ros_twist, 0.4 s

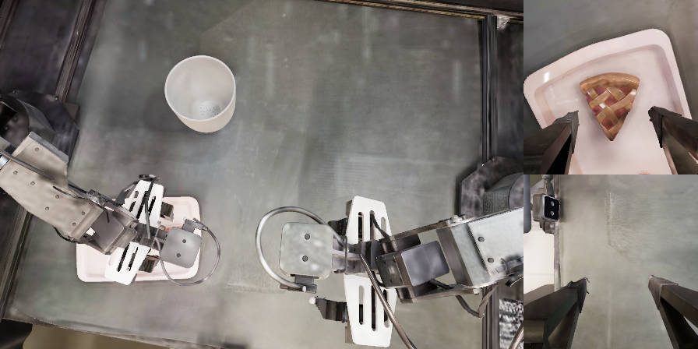R -161 -103 201, -17 36 -92, 99 4 -16, 52. L -139 156 41, -4 -19 -98, -99 13 1, 62. Camera -162 -25 698, 24 4 -97, 15 -99 0

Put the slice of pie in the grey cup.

right_twist: {linear: {x: 0.000, y: 0.000, z: 0.000}, angular: {x: 0.00, y: 0.00, z: 0.00}}
right_gripper: {position: 0.053}
left_twist: {linear: {x: -0.001, y: -0.006, z: -0.027}, angular: {x: 0.00, y: 0.00, z: 0.00}}
left_gripper: {position: 0.062}
